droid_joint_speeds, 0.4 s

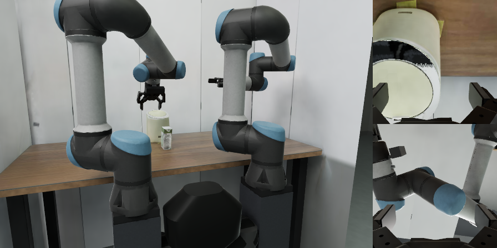R joints -226 -88 106 -16 -51 -13, 340 -186 317, -8 100 3, -98 -7 -21, 85. L joints -217 -90 113 -134 -75 145, 548 84 181, 42 1 -91, -1 100 0, 85. Camera -734 327 330, 93 -32 -18, -33 -94 0

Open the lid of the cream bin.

[0.00, 0.00, 0.00, 0.00, 0.00, 0.00, 0.00, 0.01, 0.09, 0.04, -0.12, 0.00, -0.02, 0.00]
